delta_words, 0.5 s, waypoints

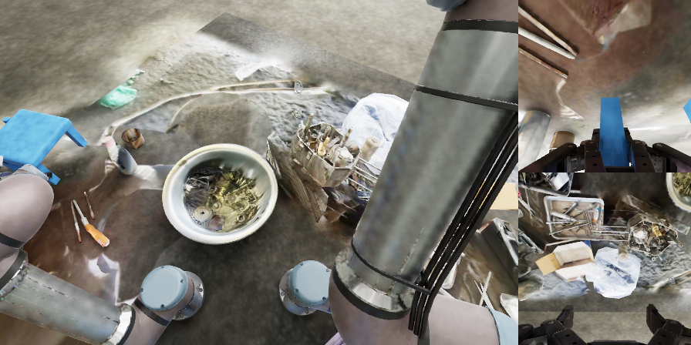R 410 253 381, 27 87 41, -83 0 56, 88. L -813 840 502, 18 70 70, -97 0 25, 31. Camera 974, 1 85 52, 100 -1 0

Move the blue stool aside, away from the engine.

L down 46 near 2 tipnear 1 cw 1 close 30
